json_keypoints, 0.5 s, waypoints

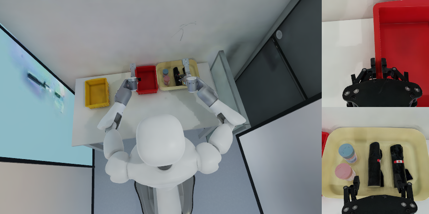R 636 -206 187, 74 8 -67, 10 -99 0, 69. L 709 156 75, 65 0 -76, 0 -100 0, 11. Camera -38 6 1242, 37 -3 -93, -10 -99 -1
{"right": {"points": [547.3, -215.1, 267.5, 631.6, -162.0, 187.2, 640.8, -250.1, 187.5]}, "left": {"points": [631.9, 156.2, 166.5, 709.4, 140.9, 74.8, 709.3, 171.6, 74.8]}}

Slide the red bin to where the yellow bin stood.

{"right": {"points": [547.4, -215.3, 267.5, 631.5, -161.6, 187.2, 640.9, -250.8, 187.4]}, "left": {"points": [631.6, 154.7, 165.1, 708.4, 144.7, 73.0, 708.4, 164.7, 72.9]}}
